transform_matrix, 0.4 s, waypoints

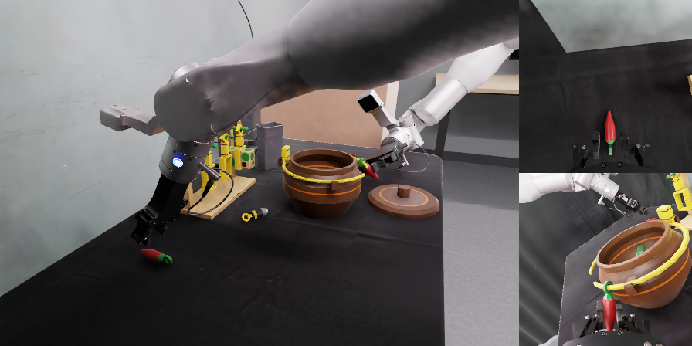R 394 -79 77, 18 98 -8, 85 -20 -50, 16. L 664 302 59, 50 -3 -87, -5 -100 0, 30. Camera 275 695 364, 42 -83 -37, -90 -44 -2
right matrix: 0.502 0.845 0.183 0.394 -0.025 -0.197 0.980 -0.079 0.864 -0.497 -0.078 0.077; gripper: 0.016
left matrix: 0.867 -0.050 0.496 0.664 -0.042 -0.999 -0.027 0.302 0.497 0.002 -0.868 0.059; gripper: 0.030

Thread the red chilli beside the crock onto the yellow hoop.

right matrix: 0.499 0.861 0.093 0.405 0.019 -0.118 0.993 -0.087 0.866 -0.494 -0.075 0.078; gripper: 0.000
left matrix: 0.867 -0.049 0.496 0.664 -0.042 -0.999 -0.025 0.302 0.497 0.001 -0.868 0.059
